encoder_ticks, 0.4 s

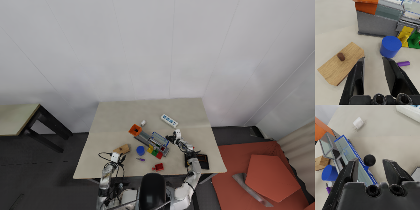R joints -66 -46 47 38 90 38 18, 427 -84 120, 58 66 -47, 42 -75 -52, 37. L joints 13 54 41 -30 -52 58 -29, 269 253 136, 81 -32 -49, -36 -93 1, 27. Camera -47 -39 1093, 65 4 -76, 3 -100 -3
1297,1527,2586,2484,3069,2481,2254,37,2201,2660,2515,1704,1459,2706,1723,27

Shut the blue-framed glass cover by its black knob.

1269,1571,2604,2555,3041,2467,2288,37,2201,2660,2515,1704,1459,2706,1723,28
